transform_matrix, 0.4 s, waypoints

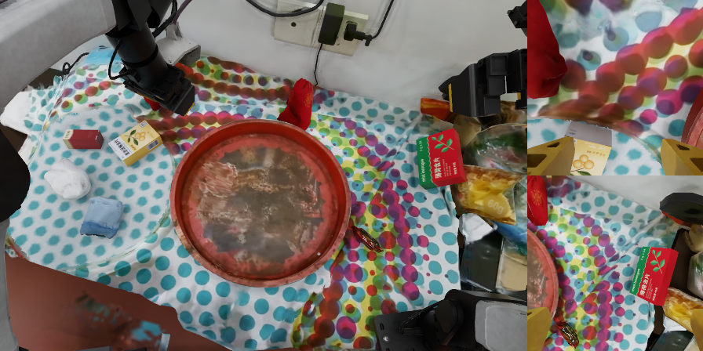R 280 -352 262, 47 1 -88, 2 -100 0, 93. L 441 109 92, 11 -11 -99, -59 -81 2, 54. Camera 44 3 563, 43 -11 -90, -11 -99 6
right matrix: 0.882 0.016 0.471 0.280 0.015 -1.000 0.006 -0.352 0.471 0.001 -0.882 0.262; gripper: 0.093
left matrix: 0.803 -0.585 0.109 0.441 -0.576 -0.810 -0.107 0.109 0.151 0.023 -0.988 0.092; gripper: 0.054

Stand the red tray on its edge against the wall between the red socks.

right matrix: 0.882 0.016 0.471 0.280 0.014 -1.000 0.006 -0.352 0.471 0.001 -0.882 0.262
left matrix: 0.640 -0.768 -0.026 0.386 -0.750 -0.617 -0.238 0.049 0.166 0.172 -0.971 0.107; gripper: 0.045
